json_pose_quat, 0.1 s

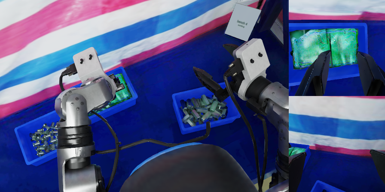R 298 -199 210, 91 29 -29, 29 -96 -4, 82. L 381 10 93, 47 -22 -85, -3 -97 24, 35. Camera 57 49 768, 36 -15 -92, -38 -92 0
{"right": {"position": [0.298, -0.199, 0.210], "rotation": [0.103, -0.796, -0.106, -0.586], "gripper": 0.082}, "left": {"position": [0.381, 0.010, 0.093], "rotation": [0.120, 0.962, 0.016, 0.244], "gripper": 0.035}}

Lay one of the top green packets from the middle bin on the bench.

{"left": {"position": [0.390, 0.009, 0.081], "rotation": [0.106, 0.959, 0.014, 0.261], "gripper": 0.034}}
